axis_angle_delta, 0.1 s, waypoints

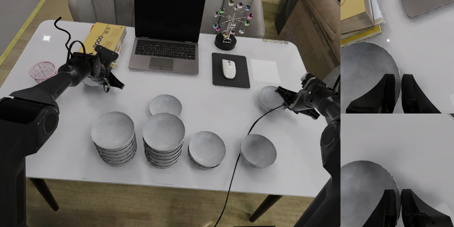R 492 -473 49, 50 -16 -85, -57 -80 -18, 6. L 558 202 49, 52 -6 -85, -39 -90 -18, 7. Camera -9 1 691, 56 -5 -83, 2 -100 7

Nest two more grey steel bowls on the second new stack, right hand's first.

right position: -1.1 1.6 2.1; rotation: 0.60 -0.80 -0.06 0.3; gripper: 0.0
left position: -1.2 -0.7 1.9; rotation: 0.28 0.08 -0.96 0.8; gripper: 0.0
